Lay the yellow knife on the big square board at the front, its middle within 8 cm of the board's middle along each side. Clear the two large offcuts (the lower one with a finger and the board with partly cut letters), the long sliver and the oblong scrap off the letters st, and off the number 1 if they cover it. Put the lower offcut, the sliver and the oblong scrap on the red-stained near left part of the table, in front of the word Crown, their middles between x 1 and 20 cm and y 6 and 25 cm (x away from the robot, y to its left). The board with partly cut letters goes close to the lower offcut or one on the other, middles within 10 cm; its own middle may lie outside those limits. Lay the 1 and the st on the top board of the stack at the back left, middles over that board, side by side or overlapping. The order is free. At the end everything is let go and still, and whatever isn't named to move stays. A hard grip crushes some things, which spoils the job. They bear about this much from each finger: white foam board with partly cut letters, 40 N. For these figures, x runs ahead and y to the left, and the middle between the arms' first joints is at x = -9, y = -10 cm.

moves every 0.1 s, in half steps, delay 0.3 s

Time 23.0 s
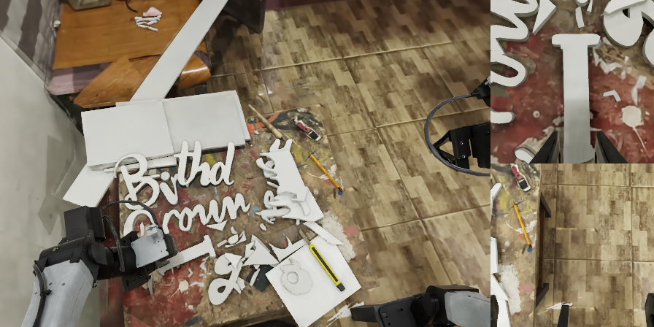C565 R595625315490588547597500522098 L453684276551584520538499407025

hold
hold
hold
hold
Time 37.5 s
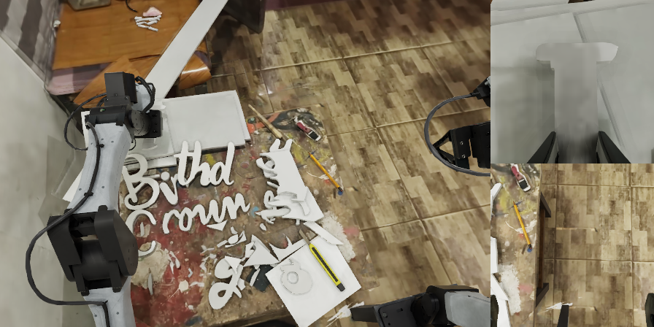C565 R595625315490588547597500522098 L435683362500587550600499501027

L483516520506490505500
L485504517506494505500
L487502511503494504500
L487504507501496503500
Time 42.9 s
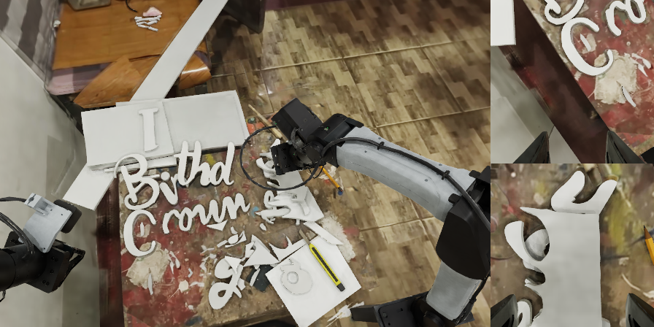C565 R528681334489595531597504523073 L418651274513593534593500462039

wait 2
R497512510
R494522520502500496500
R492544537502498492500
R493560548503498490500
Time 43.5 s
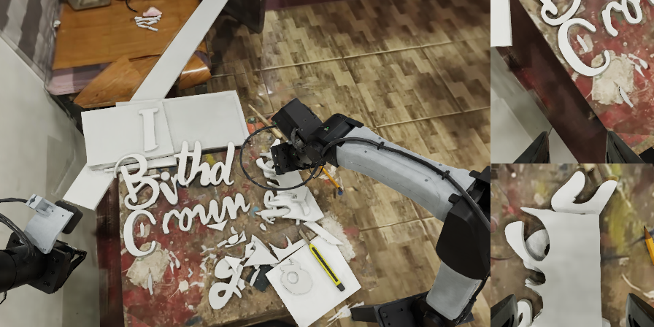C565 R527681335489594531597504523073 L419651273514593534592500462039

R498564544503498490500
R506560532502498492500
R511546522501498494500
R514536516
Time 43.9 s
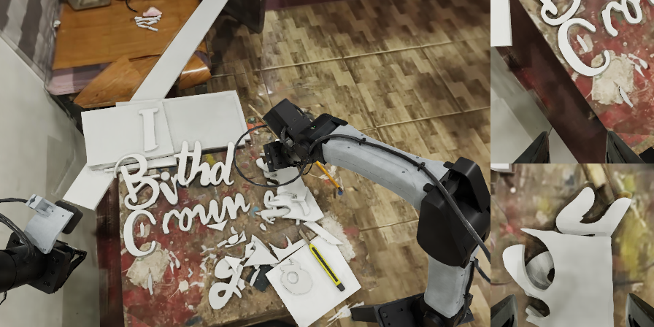C565 R524688340491594532597502523073 L419651273514593534592500462039

R517534511
R519534507
R523528503497500494500
R525522500497500494500
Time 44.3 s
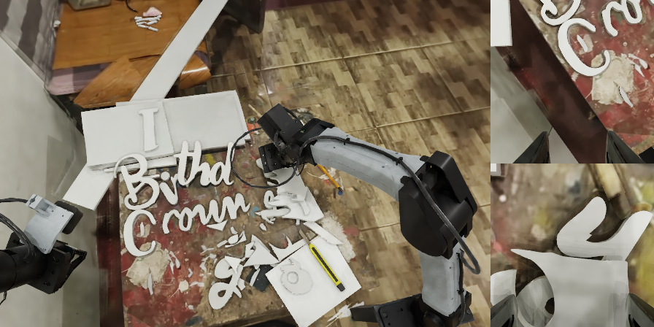C565 R522696343491594534597501524073 L419651273514593534592500462039

R525518500497500494500
R525518500497500494500
R526518498497500494500
R526518498497500494500
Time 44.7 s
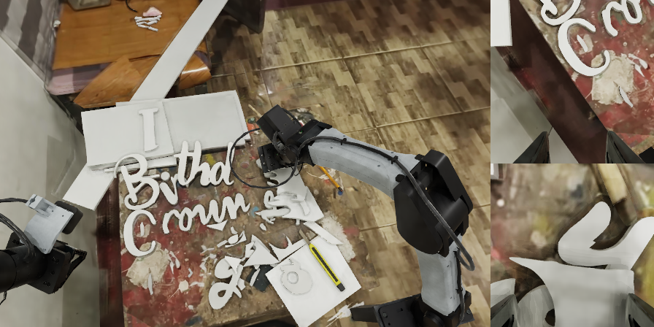C565 R521697344491594534597501525073 L419651273514593534592500462039

R522516496497500494500
R517514493496500495500
R513512493
R511512492
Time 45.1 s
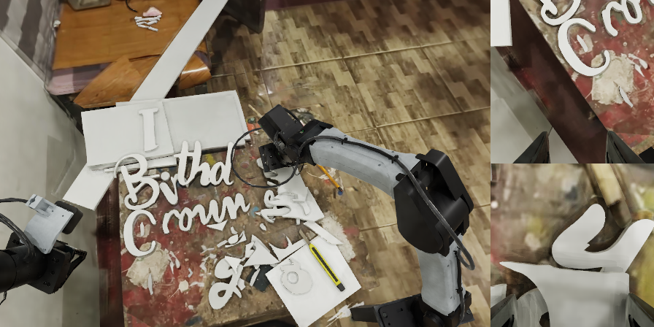C565 R522697345491593534597500525073 L419651273514593534592500462039

R509510491
R505502496
R501492498
R498484499496498498500
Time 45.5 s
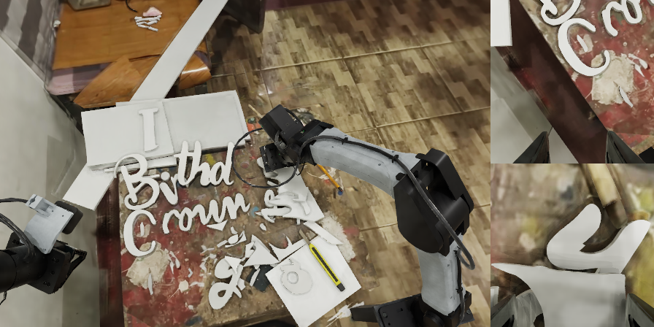C565 R523698345492593535597499525072 L419651273514593534592500462039

R494478503497494501500
R495480506503494504500
R501482507503494506500
R497490505503496506500
R493492505503496506500
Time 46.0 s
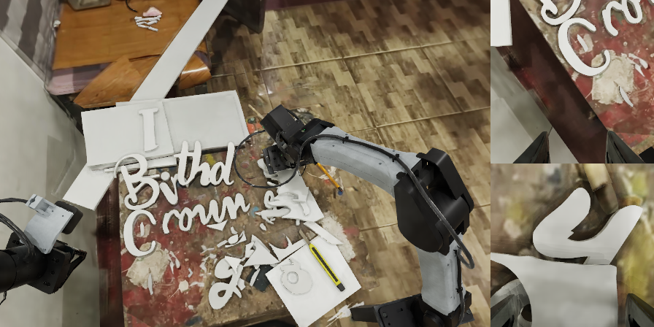C565 R526698343495595531597496526072 L419651273514593534592500462039

R486490506503496506500
R487494504503498506500
R487494502502498505500
R490494502
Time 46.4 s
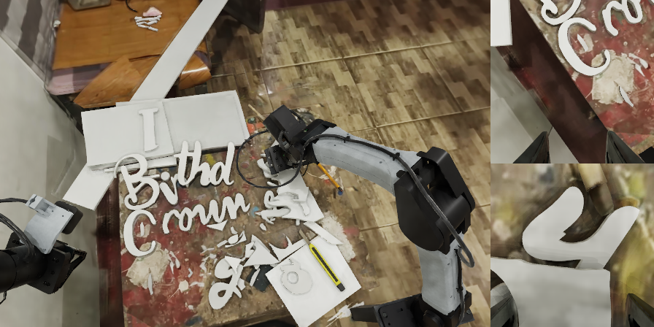C565 R527700344495595531596496527072 L419651273514593534592500462039

R491494500
R491494500
R491494500
R491494500
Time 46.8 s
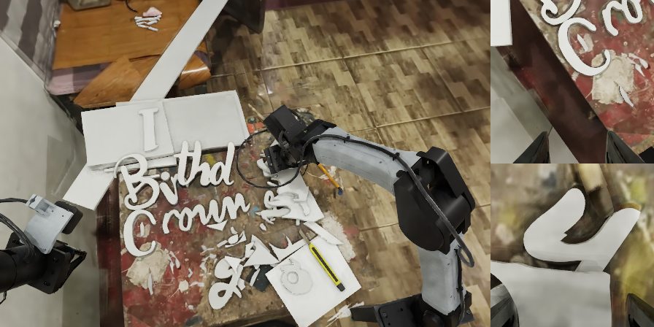C565 R526700344494595532596497527072 L419651273514593534592500462039

R491494500
R491494500
R493494501
R493494501
R495494502
R495494502
R495494502
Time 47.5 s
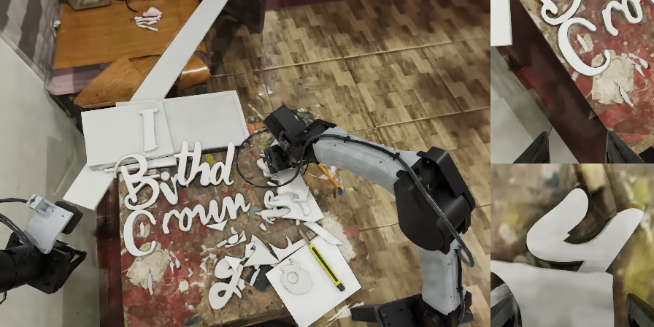C565 R526700344493595531596498528072 L419651273514593534592500462039

R496494503
R496494503
R496494503
R496494503
R496494503
R498494504
R498494504
R498494504
R498494504
R499496502
R499496502
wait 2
R500498500502500501495
R500498500502500501495
R500498500500500500492
R503500499500500500492
R503498499500500500492
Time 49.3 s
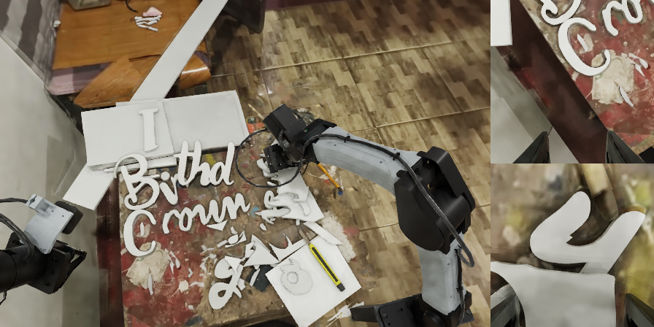C565 R525699345492594532596499528068 L419651273514593534592500462039

R501500498500500500492
R501500498500500500492
R501500498500500500492
R503500499500500500495
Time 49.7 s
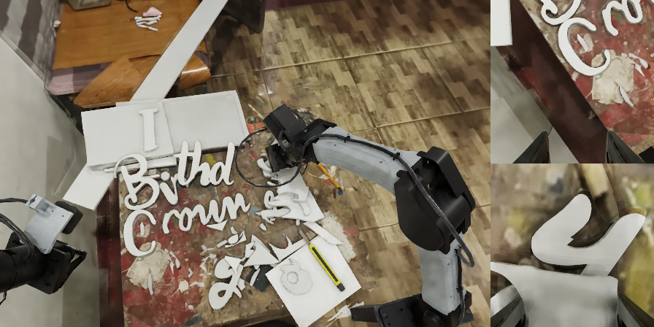C565 R525699345492594532596499528058 L419651273514593534592500462039

R503500499500500500495
R501490498500500500506
R500482500
R499462502500498500500
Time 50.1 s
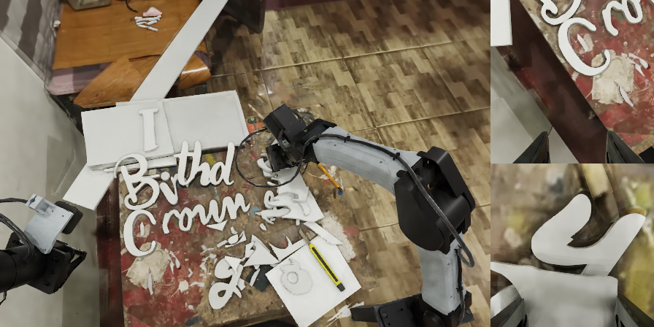C565 R525699345492594532596499528057 L419651273514593534592500462039

R498440504502494501500
R489414503504480505500
R484398501507468508500
R457410473506456510500
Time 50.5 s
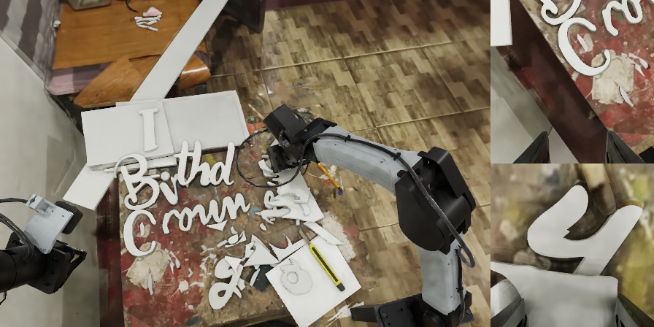C565 R526698344494595530596497529057 L419651273514593534592500462039

R433432447504448509500
R407464415501440507500
R379486385499432506500
R373498371498430508500
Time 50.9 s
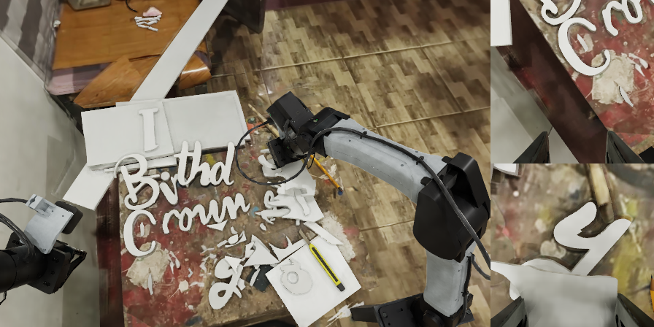C565 R524686343487594532591499541057 L419651273514593534592500462039

R378502371498432508500
R386504373497434505500
R387504376499434506500
R379504376498432508500
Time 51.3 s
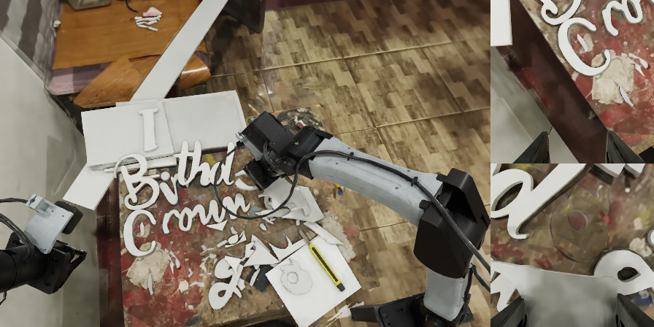C565 R502683324472593525569501572057 L419651273514593534592500462039

R373508380498432508500
R374522378497432505500
R380532375497432501500
R386534373498434499500
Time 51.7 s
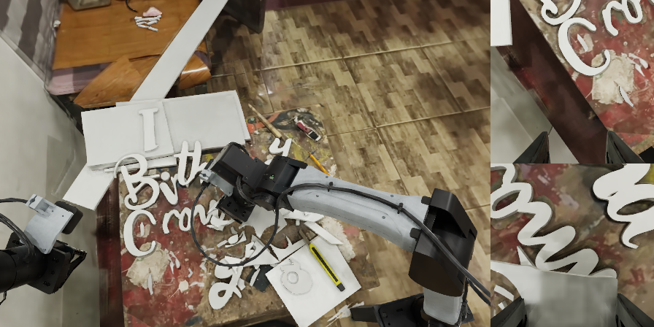C565 R483679304460590516540502592057 L419651273514593534592500462039

R386532373497434501500
R398546388497436501500
R410560404497438501500
R438584434497446501500
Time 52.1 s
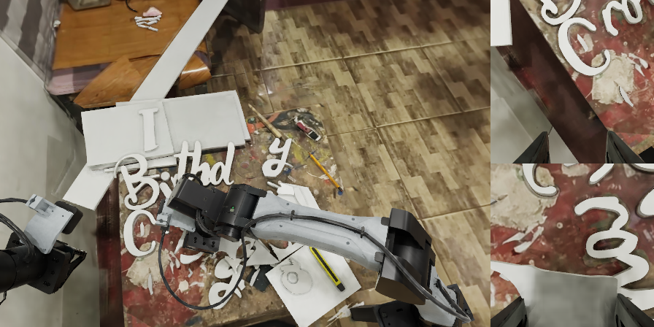C565 R462680285455589502507501600057 L419651273514593534592500462039

R455598456498450499500
R473594470496466498500
R478582477496478498500
R484564478495488497500
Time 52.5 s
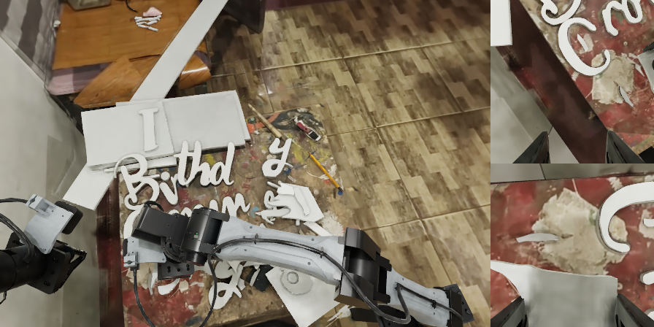C565 R449688273454588490480500598057 L419651273514593534592500462039

R486554479495492497500
R490542481494494499500
R492536480494494499500
R497534480495494497500
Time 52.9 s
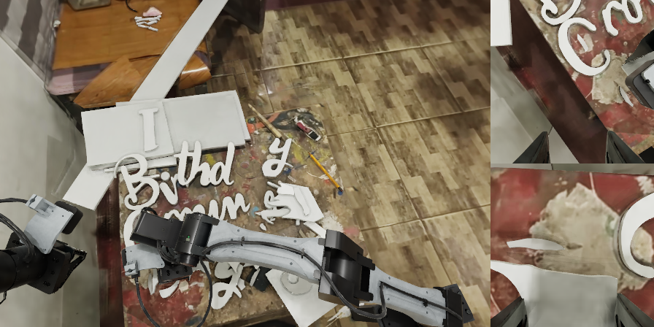C565 R447696273455589488473500596057 L419651273514593534592500462039

R500536482494494495500
R500536482494494495500
R500536482494494495500
R502534483494496495500
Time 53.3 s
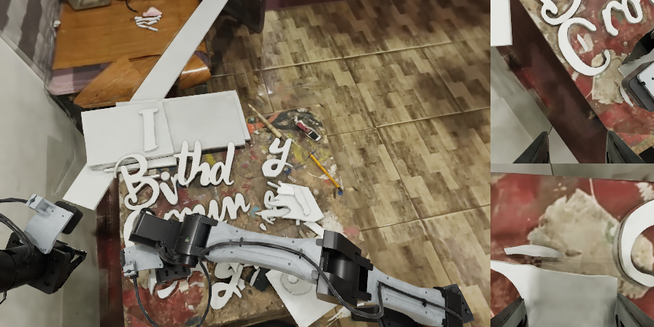C565 R446695273454588487472499596057 L419651273514593534592500462039

R502522488
R501506494
hold
R499496502
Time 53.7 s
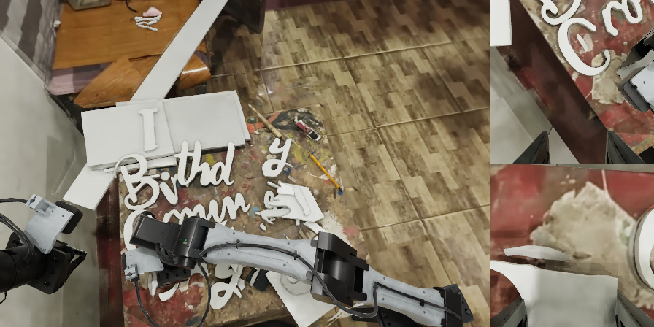C565 R446700270456589484470502595057 L419651273514593534592500462039

R501496503
hold
hold
hold
